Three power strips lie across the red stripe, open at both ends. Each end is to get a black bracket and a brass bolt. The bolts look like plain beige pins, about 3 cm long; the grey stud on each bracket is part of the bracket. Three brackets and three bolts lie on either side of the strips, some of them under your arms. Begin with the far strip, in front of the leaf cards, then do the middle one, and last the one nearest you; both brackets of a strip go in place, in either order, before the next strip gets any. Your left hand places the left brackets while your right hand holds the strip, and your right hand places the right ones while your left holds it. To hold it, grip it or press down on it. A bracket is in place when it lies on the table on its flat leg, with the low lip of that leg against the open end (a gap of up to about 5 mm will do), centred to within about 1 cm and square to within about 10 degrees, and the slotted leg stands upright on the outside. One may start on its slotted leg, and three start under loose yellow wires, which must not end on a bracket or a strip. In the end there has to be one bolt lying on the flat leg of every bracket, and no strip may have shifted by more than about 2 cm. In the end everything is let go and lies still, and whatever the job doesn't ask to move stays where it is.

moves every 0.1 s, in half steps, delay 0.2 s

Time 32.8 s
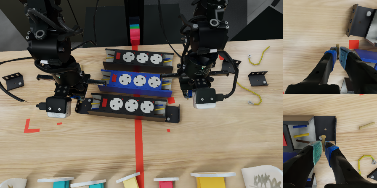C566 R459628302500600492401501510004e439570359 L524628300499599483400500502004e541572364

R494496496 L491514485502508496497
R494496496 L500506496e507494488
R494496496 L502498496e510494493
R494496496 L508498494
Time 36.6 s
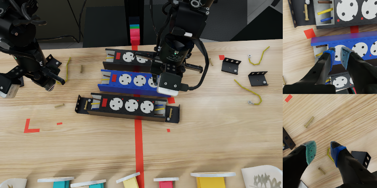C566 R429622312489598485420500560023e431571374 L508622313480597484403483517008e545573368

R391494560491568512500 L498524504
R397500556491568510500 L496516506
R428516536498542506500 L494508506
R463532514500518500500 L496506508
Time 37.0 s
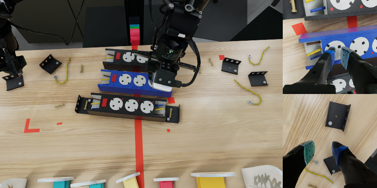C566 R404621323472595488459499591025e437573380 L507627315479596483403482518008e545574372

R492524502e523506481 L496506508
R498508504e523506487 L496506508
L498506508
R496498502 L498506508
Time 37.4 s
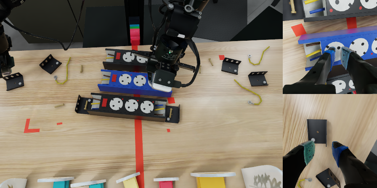C566 R401625323472595489464500593025e441574379 L507627314479596483403482518008e545574372

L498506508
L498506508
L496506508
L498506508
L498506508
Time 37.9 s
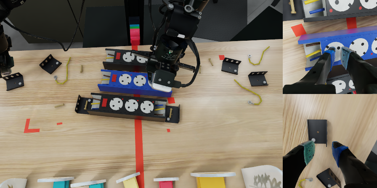C566 R401625323472595489464500593025e442574378 L507627314479596483403482518008e545574372

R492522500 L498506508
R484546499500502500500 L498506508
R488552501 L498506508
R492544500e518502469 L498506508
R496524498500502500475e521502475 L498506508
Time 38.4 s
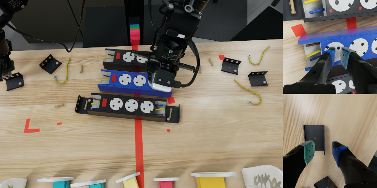C566 R398631323471595490464499593025e443575376 L507627314479596483403482518008e545574372

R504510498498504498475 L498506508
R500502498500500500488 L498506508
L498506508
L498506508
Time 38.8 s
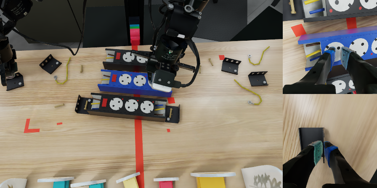C566 R398634323471595490465500594002e445575373 L507627314479596483403482518008e545574372

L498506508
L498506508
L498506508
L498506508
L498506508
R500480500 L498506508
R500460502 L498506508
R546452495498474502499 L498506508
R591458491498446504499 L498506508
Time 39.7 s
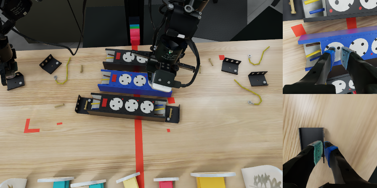C566 R400630323472596490462499593002e446575376 L507627314479596483403482518008e545574372

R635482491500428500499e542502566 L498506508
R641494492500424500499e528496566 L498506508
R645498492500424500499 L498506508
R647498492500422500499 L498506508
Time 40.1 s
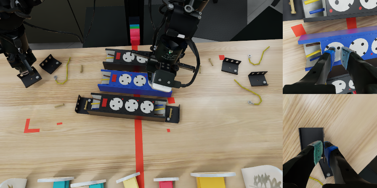C566 R426626322480595478423499564002e451575385 L507627314479596483403482518008e545574372

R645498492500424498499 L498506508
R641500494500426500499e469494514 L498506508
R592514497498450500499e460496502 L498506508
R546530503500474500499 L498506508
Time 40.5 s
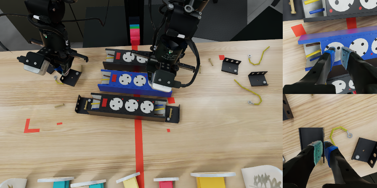C566 R451627321493595471402499521002e452574391 L507627314479596483403482518008e545574372

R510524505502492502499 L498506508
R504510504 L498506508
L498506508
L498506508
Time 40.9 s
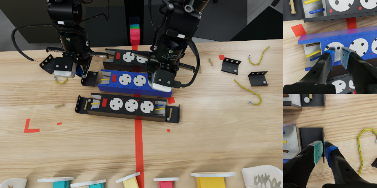C566 R457630322496595470401499511002e448574391 L507627314479596483403482518008e545574372

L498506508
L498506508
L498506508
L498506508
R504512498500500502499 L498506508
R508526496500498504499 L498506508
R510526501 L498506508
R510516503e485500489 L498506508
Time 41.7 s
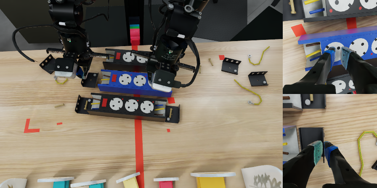C566 R457632321495595469400498509002e448574390 L507627314479596483403482518008e545574372

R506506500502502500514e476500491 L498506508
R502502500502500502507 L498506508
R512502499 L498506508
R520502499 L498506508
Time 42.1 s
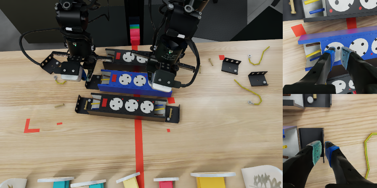C566 R459634321494595469400497509009e447574389 L507627314479596483403482518008e545574372

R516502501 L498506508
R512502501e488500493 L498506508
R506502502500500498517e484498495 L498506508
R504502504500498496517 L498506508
